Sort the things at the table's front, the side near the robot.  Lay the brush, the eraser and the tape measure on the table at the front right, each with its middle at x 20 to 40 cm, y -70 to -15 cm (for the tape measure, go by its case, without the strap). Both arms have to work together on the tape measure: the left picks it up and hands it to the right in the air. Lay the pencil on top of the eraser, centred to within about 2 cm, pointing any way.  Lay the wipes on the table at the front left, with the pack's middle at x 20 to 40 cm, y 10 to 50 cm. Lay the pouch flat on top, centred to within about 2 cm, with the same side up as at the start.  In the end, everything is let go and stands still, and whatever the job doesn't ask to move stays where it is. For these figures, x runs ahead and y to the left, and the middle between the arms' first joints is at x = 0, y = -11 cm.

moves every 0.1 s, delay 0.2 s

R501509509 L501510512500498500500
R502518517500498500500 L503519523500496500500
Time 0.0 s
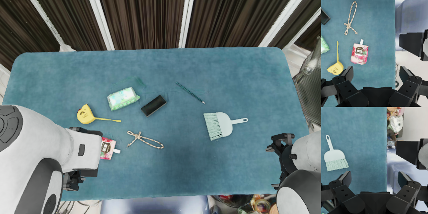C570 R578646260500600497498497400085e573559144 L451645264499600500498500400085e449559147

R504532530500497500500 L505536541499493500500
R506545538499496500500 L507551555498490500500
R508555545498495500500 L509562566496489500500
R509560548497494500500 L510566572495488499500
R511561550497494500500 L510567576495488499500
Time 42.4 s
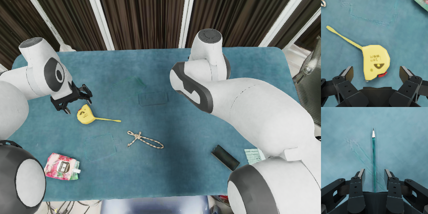C570 R538707351500600499433499426036e557590247 L417706325513595473411499455085e431581243

hold
R500510501500499500500 L498511502
R501521502500497500500 L497522504
R501529502500496500500 L497531504
R500535504500496500500 L497538505
R499532505500496500500 L498536505
R499527506500497500500 L498531506
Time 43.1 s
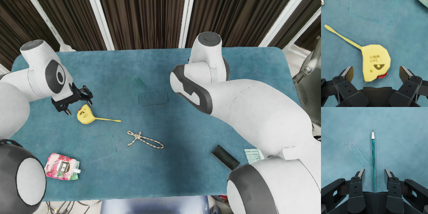C570 R539711350500600499433499426036e557591248 L417710324513595473411500455085e431582244

R498519508500497501500 L498522507
R498514509501497501500 L497515508
R497510510501497501500 L497510509
R497509509500497501500 L497508509
R497509508500497501496 L497508509
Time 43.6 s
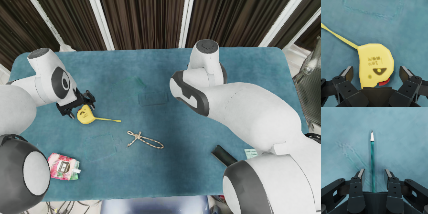C570 R539717349501600499434500425036e557594249 L417718323514595473411500455085e430586247

R498509508500497501500 L497508508
R498509508500497501490 L497508508501500500493
R498508507500497501493 L497508507501500500493
R498508507500497501488 L497507506500500500487
R498507507500497501493 L498506505500500500493
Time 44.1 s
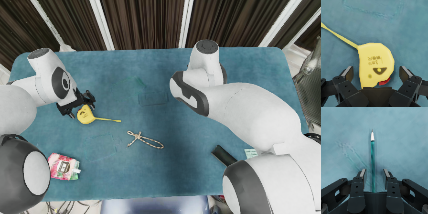C570 R539718349501600499434500425025e557594250 L417718324514596474411500455078e430586247

R498507507500497501488 L499504504500500500487
R498507507500497501493 L499502504500500500492
R498507506500497501483 L499501503500500500482
R498507506500497501489 L500500502500500500489
R498506506500498501490 L500500500500500500460
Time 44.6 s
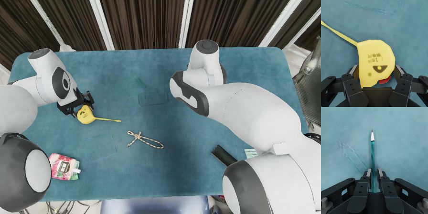C570 R539718349501600499434500425011e557594250 L416719325514596474411500455064e430587248

R498507504 L501500498499500500460
R499499503 L501493498499500500460
R499492501 L501485497500500500460
R499476500 L501469497
R499461500 L501454497
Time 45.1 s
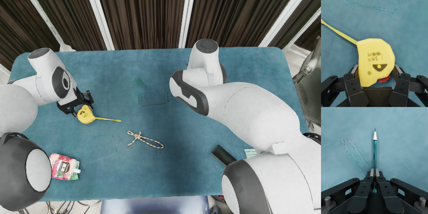C570 R539717350500600500436500423001e557594250 L416719326514596474411500455060e430587248

R500455498 L501448496
R501453495 L502449495
R502463493 L502463493
R503475491 L503477492
R504485490 L504488491
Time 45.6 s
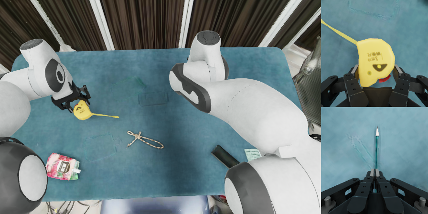C570 R538709353500600501436500423001e557592248 L416708327513596475411500455060e431583245

R504491490 L504493490
R504492490 L504494490
R504492490 L504494490
R504491491 L503493491
R503492492 L502493493
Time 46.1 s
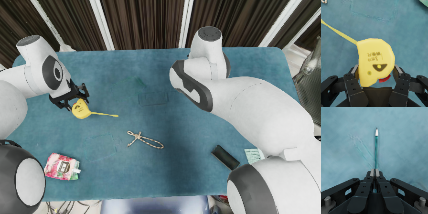C570 R538706353500600500436500423001e557590247 L416706327513596475411500455060e431581243

R502494494 L501493495
R500497496 L500495497
R499499498 L500498499
hold
R498502501 L500502501
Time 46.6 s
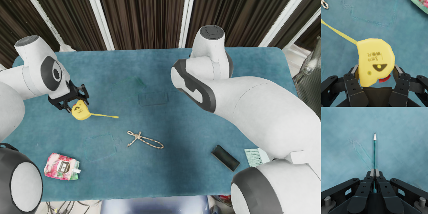C570 R539703350500600499435499424001e558588246 L416703325514596474411500455060e431580242

R498502501 L500503502
R499502502 L500502502
R500501502 L500502502
R500501502 L500502502
R500501502 L500502502
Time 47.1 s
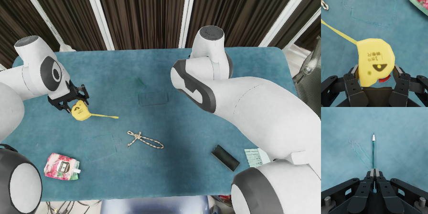C570 R539703350500600499436499423001e558587246 L416703324514596474411500455060e431579242

R500501502 L499502502
R500501502 L499502502
R499514504501500500530 L499502502
R498524504501499500530 L499502502
R498525505501499500528 L499502502
R497529505501499500515 L499501503
R498528507 L499501503
R498525508 L499500503
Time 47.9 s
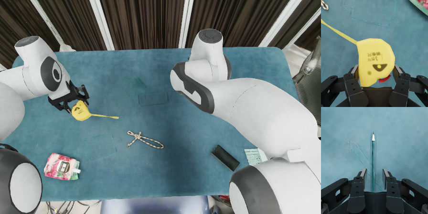C570 R539707350500600498436499423030e558589247 L417704324514596474411500455060e431579242

R498518509 L499500503
R498516509 L500500503
R497513510
R498513510
R498513510
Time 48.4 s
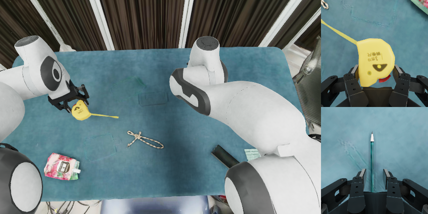C570 R539715349500600498436499423032e557593249 L416704325514596474411501455060e431580242

R498514509
R498514508
R498513508
R498510508
R498508509
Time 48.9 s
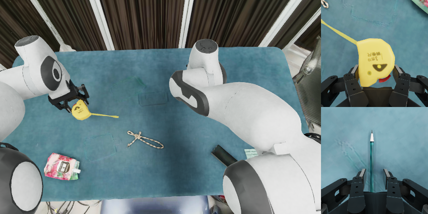C570 R539718349500600498436499423032e557594250 L416704325514596474411500454060e431580242

R498506509
R498505509
R498505509
R498505509
R498504508
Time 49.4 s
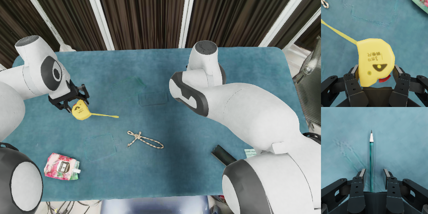C570 R539719349500600498436499423032e557595250 L416704325514596474411501454060e431580242

R499504506
R499502504
R499502502
R499502500
R499502499
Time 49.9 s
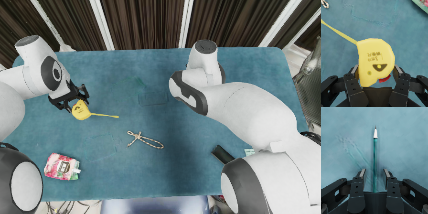C570 R538719351500600500436500423032e557596251 L416704325514596474411501454060e431580242

R499502499
R499502499
R499502499
R499502499
R499502499
R499502499
R499502499
R499502499499500500485
R499502499499500500485
R499503499499500500473
R501504498499500500486
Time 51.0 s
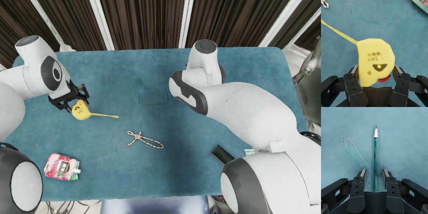C570 R538719351500600500437500423023e557596251 L416704325514596474411501454060e431580242

R501503498500500500486
R502503498500500500494
R502503498500500500494
R502503498500500500494
R502503498
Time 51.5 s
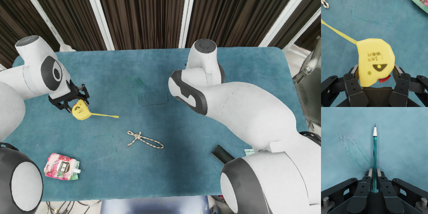C570 R538719352500600500437500423007e557596251 L417704325514596474411501454060e431580242

R502503498
R502503498
R502503498
R502503498
R502503498
R502503498
R502503498
R502503498
R502503498
R502503498
R502496498
R502489498
R502474498
R502458498
R502449498
R503443495
R504453493
R504465491
R505477490
R506483489
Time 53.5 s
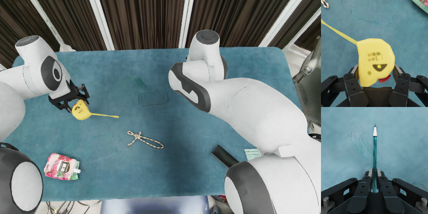C570 R537709354499600501437500422007e557593249 L417704325514596474411500454060e431580242

R506485489
R506485489
R505485490
R505486491
R503490493
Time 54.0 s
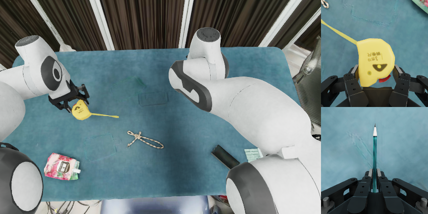C570 R537707353499600500437499423007e557591248 L417704325514596474411500454060e431580242

R502495496
R500500498
R500504500
R499504502
R499503503
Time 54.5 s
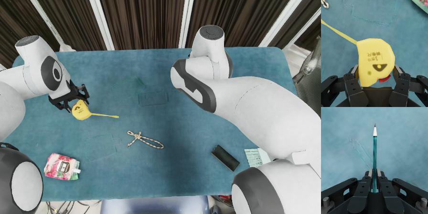C570 R538703350499600499437499423007e558587246 L417704325514596474411500454060e431580242

R498502504
R499502505
R499502505
R499502505
R500502505
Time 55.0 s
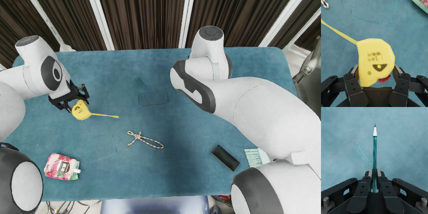C570 R538703350500600499437499423007e558587246 L417704325514596474411500454060e431580242

R500502505
R507500488 L509497494500497500490
R514497471 L519494489500493500490
R524495444 L536489480500488500490
R532489420 L550485472500484500490
R537484402 L561483466501481499490
R539480392 L565482462501479498490
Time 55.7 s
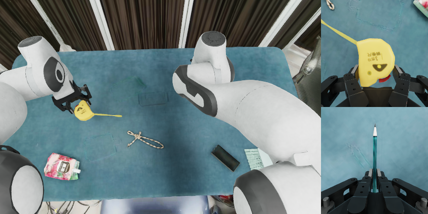C570 R542706346500600500437500423007e559584243 L421703323514596474415499448060e433577240

R539481388498500501494 L566483459501478498490
R539484388 L565485458501478499490
R538487390 L564488458501477499490
R538489392 L564490459502477499490
R537491396 L563491460502477499490
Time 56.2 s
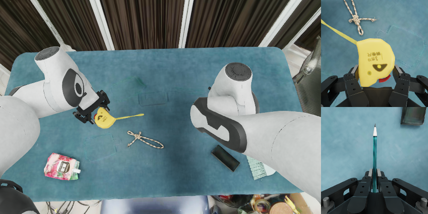C570 R556703314501600498436499423007e565566226 L445697312520596479431498428060e441566229

R535491399 L562491460502477499490
R527500418 L562490461501477499490
R519509436 L562489461501477499490
R510519459 L561489462501478500490
R505526475 L560488463502478500490
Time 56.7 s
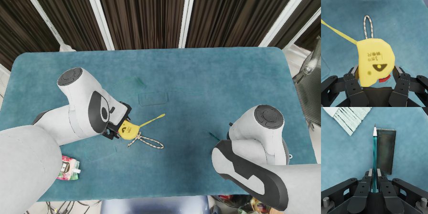C570 R570704281500600498436498423007e571556208 L472694297526596487458499409060e450558215

R502524485 L555488466502479500490
R501522491 L550489469502481499490
R500519493 L537491476502485499490
R499517493 L527492482501488499490
R499514494 L514495490501492500490
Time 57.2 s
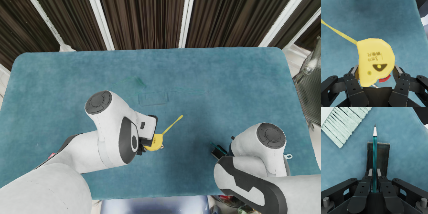C570 R571710276501600499437500422007e571556209 L492691286528596493479499402060e455554205

R498511495 L506497495501495499490
R497509495 L502498498501497499490
R497507496 L502499499
R497506496 L502499500
R497505496 L502499500
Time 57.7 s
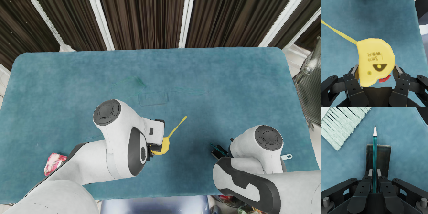C570 R572713275501600499437500422007e571558212 L496689283528596496486499401060e456553200

R497505496 L502499499
R497505496 L502499499
R498504496499500501530
R499503497500500501530
R500501498500500501529
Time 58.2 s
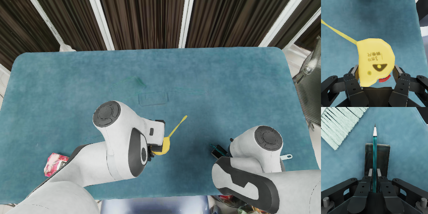C570 R571714275500600499437499422007e571558212 L497689283529596497488500401060e456553200

R500500499500500500516 L498500501
L498501501
hold
hold
hold
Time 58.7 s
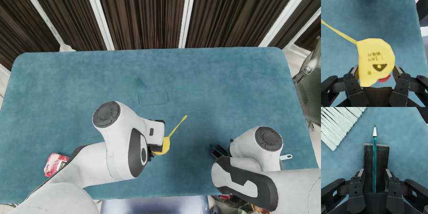C570 R571714275500600498437499422036e571558213 L497689283529596497488500401060e456553200

hold
hold
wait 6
R501492498
R500485497
R499471498
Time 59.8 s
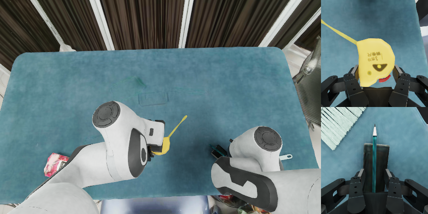C570 R571714275500600498437499422036e571558213 L497689283529596497488500401060e456553200

R497458498
R484439501501495506540
R472425503503490510540
R453423505505481516540
R437427506506476521533
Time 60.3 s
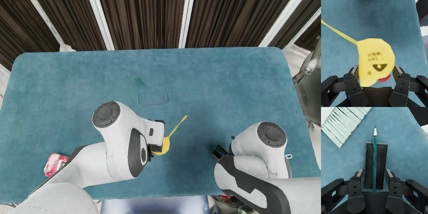C570 R569703276499600498440498420052e573555202 L497689283529596497488501401060e456553200

R427445507506472524520
R424462509506471525508
R425479511506470525500
R426489514506470525500
R427493516506470525500
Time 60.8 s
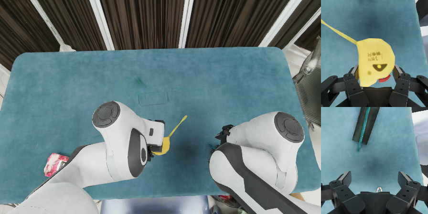C570 R547684278475597502467493406085e575551186 L497689283529596497488500401060e456553200

R427495520505470524500
R433495522505473522500
R439495523505476520500
R458497520504484514500
R474499516503491509500
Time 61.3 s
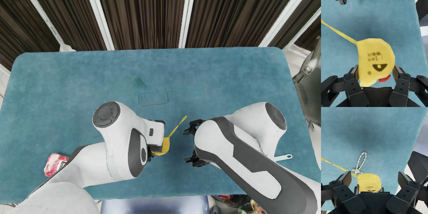C570 R522680280449586494505496400085e572552193 L497689283529596497488500401060e456553200

R484499511502495506500
R488497508501497506500
R489495507501498506500
R489495507501499506500
R492497507501499504500
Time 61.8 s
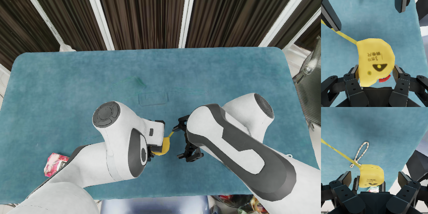C570 R516680283445583490515498401085e568553199 L497689283529596497488500401060e456553200

R495500505
R498501503
R499501502
R500501500
hold
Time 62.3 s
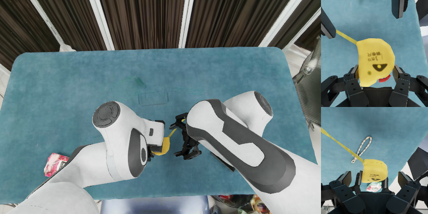C570 R513679284442581490517499401085e567554200 L497689283529596497488500401060e456553200

hold
hold
hold
hold
hold
hold
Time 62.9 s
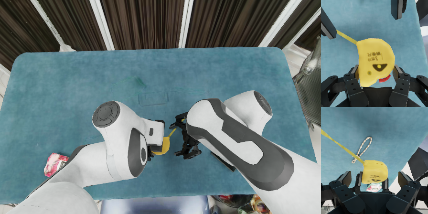C570 R513680285442581490516499401085e567554201 L497689283529596497488500401060e456553200

hold
R495503498500501500500
R490508497500503500500
R488512496
R489517496
R491520498
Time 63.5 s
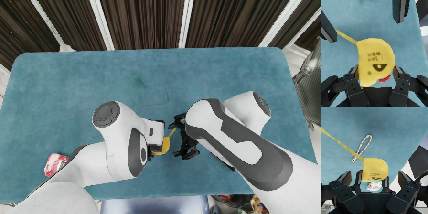C570 R511679284441580490515499401085e566554201 L497689283529596497488500401060e456553200

R492521499
R493521500
R492520500
R493517501
R493514502
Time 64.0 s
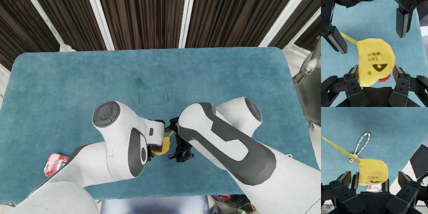C570 R508684282440580490514498401085e564555204 L497689283529596497488500401060e456553200

R495510503
R496508504
R497506505
R497506505
R497506505502500498491
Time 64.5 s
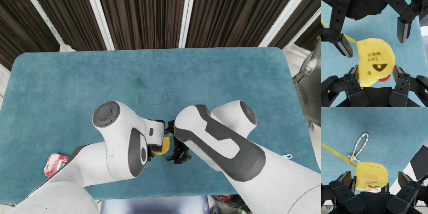C570 R506687282440580489514498401085e563556205 L497689283529596497488500401060e456553200

R497506505502500498491
R498505504502500498486
R499504503501500499493
R501501502500500500487
R502499502500500500492
R503498502500500500482
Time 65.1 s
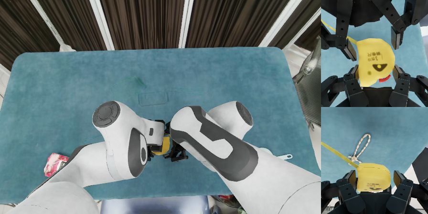C570 R505689282442581491515499401069e561556206 L497689283529596497488500401060e456553200

R502498501500500500489
R503498501500500500460
R503498500500500500460
R503498500500500500460 L501500498
R502498500500500500460 L501500498
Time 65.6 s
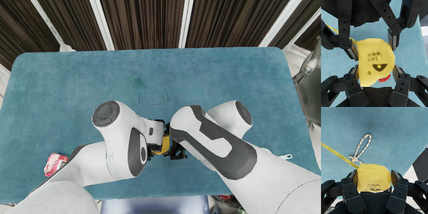C570 R505689283442581491514499401059e561556206 L497689283529596497488501401060e456553200

R502498500 L500500498
R502498500 L500500498
R502498500 L500500498
R502498499 L500500498
R502498499 L500500498
R502498499 L500500498
R502498500 L500500498
R502498500 L500500498
R502498500 L500500498
R502498500 L500500498
R502498500 L500500498
R502498499 L500500498500500500525
R502498499 L500500498500500500525
R501498499 L500500498500500500525
L499500499500500500519
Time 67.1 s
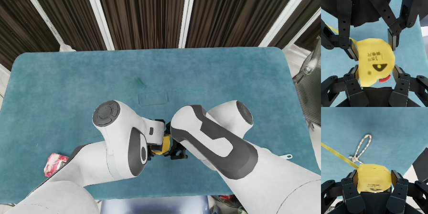C570 R505688283442581491514499401059e561556206 L497689283529596497488500401063e456553200

R497499496 L496486502501500500507
R495500495 L492473503
R509507492499495500490 L478457503502500503500
R524513489499492500490 L464445503502499507500
R545521486499486501490 L443447501503499514500
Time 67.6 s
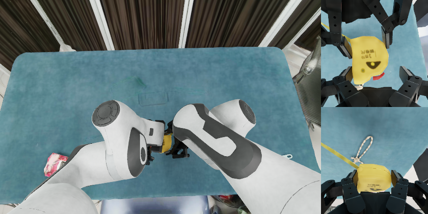C570 R507688284442581492514500401059e562556206 L497687282530595495487499401085e456553197

R563528485499483501490 L428454498504498520500
R573533485499481501490 L427466495504498522500
R576537486498480501490 L432476492504497521500
R565539488498482501490 L447485493503497517500
R554540491498484501490 L460490495502497514500
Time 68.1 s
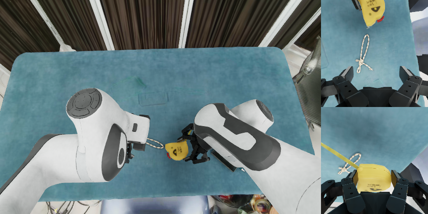C570 R529695278445581480536501407059e565557210 L476671281512599498485500401085e455551181

R532542496498489500490 L473494497502498510500
R516544501498493500490 L482496499501498507500
R504541504498496500490 L487497501501498505500
R500539507498498500490 L489497501501498505500
R497533509 L489496502501498505500
